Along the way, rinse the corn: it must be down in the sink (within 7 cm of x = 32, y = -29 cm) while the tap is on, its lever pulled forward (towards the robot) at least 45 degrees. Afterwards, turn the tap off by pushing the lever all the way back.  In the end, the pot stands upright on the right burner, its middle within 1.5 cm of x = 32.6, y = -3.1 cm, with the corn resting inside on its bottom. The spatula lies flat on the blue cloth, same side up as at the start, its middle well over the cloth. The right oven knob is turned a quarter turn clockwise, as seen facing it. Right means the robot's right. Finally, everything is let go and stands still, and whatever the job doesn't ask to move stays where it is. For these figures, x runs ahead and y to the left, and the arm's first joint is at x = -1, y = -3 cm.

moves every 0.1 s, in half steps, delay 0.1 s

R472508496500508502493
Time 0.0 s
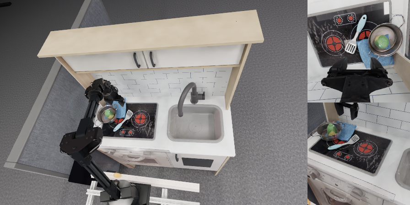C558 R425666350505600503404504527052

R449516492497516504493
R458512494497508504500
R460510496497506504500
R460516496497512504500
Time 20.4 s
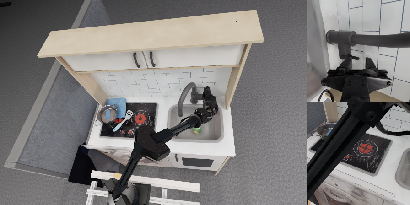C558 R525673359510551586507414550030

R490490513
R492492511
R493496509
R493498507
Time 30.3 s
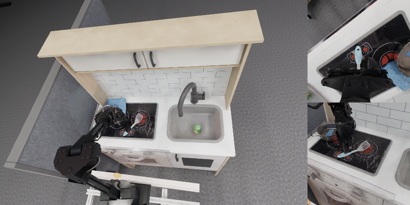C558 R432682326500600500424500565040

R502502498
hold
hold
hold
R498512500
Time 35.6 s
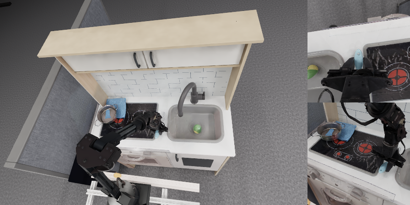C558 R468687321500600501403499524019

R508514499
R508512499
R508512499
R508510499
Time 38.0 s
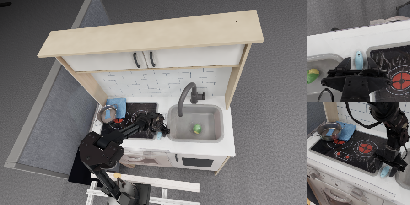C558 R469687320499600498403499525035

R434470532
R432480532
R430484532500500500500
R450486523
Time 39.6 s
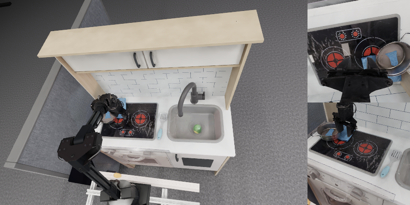C558 R425676340500600502404499526035

R468496509
R475496506
R481500505
R483506505
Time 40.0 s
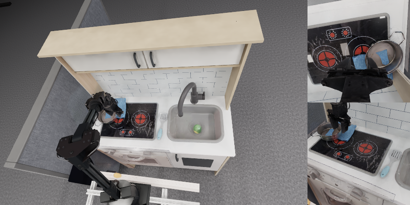C558 R420676342499600502403499526035

R485506504
R485506506
R485504506
R487506504
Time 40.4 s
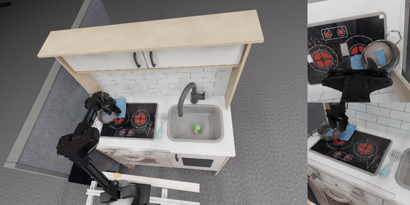C558 R418677343499600502403499526035

R492502501
R496500499
hold
R496498499
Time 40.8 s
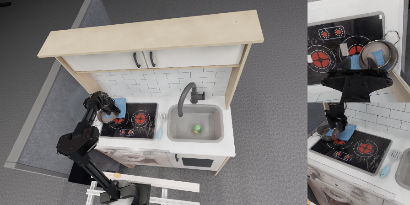C558 R417678344499600501403499526035

hold
hold
hold
hold
hold
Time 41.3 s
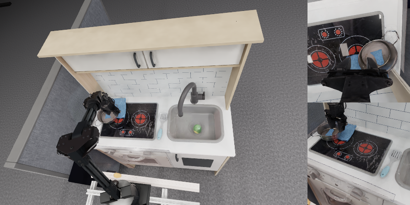C558 R416677344499600501404499526035

R500516500
R500526500
R500530498
R498518500
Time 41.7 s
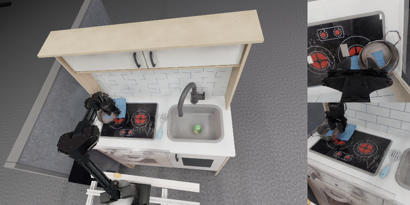C558 R416680344500600501404499527035

R500516498
R500516498
R500518498
R500518498
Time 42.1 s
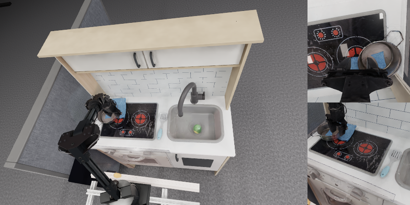C558 R416682344500600501404499527035

R500518498
R500518498
R500512498
R500508500
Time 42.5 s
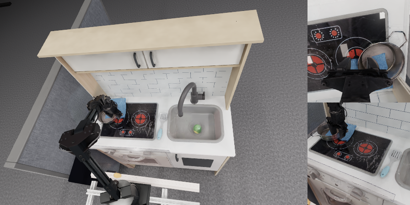C558 R416685344500600501404500527035

R500504498
hold
hold
hold
hold
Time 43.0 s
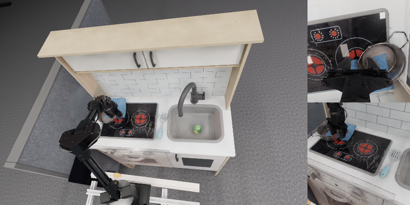C558 R416686344500600501404500527035

hold
hold
hold
R500500502500502500465
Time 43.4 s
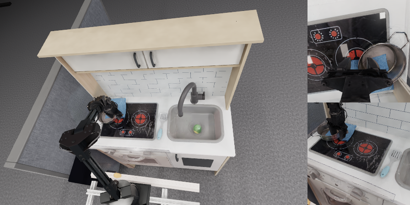C558 R416686344500600501404500527035

R500500500500502500465
R498498500500500500480
R500502498498500500494
R500500500500500500494
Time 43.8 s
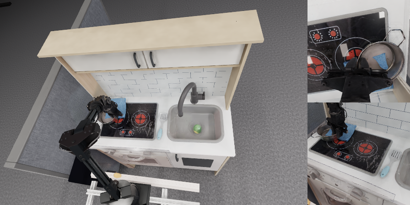C558 R416686344499600502404499528008

R500502500500500500494
R500484500
R500468500
R500458500
R500456500
R499464506
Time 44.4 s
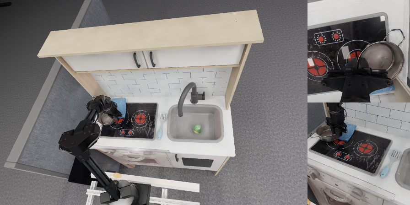C558 R416684342500600497404501528008

R499478508
R499486504
R499486504
R499488504
R499488504
R499490504
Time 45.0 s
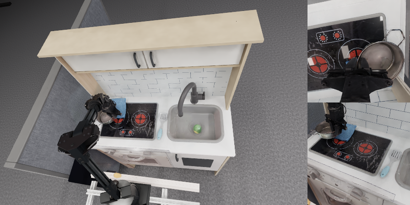C558 R416681343500600499404500527007

R499492504
R500496502
hold
hold
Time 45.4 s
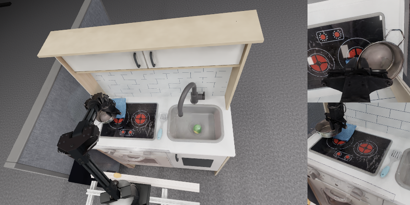C558 R416680343500600499404500527007

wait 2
R525500498
R547502495
R566500494
R580506490
R572504495
